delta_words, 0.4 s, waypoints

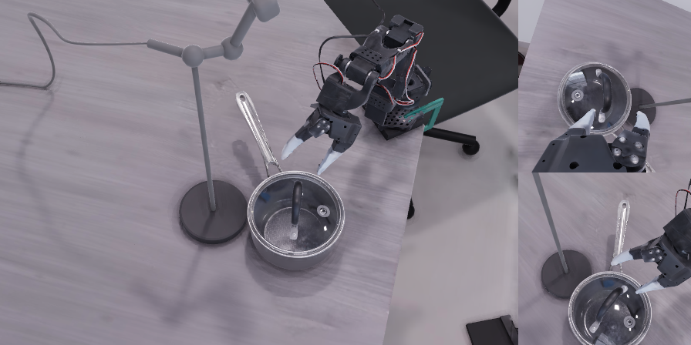R 81 821 508, -35 80 -49, -94 -30 18, 49. Camera 990, 0 86 51, 100 0 0

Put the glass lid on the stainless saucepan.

R right 6 up 4 away 9 tipaway 0
